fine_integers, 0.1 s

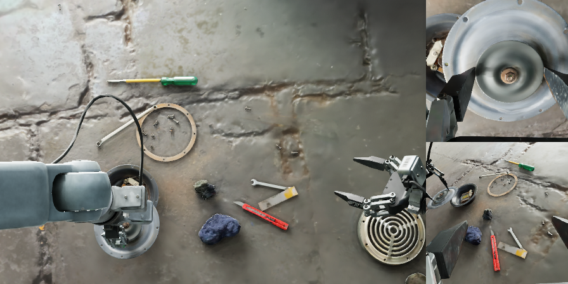R 357 -238 237, 29 84 -46, 83 -46 -33, 86. L 245 183 101, -7 -12 -99, -99 -10 8, 68. Camera 136 -5 1332, 24 2 -97, 8 -100 0
35665,-23838,23735,-19863,-9175,-9146,8623,24484,18337,10090,22395,-20075,447,6784

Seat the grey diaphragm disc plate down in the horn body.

35662,-23843,23734,-19860,-9177,-9145,8693,24114,19098,9385,22501,-20695,325,2658
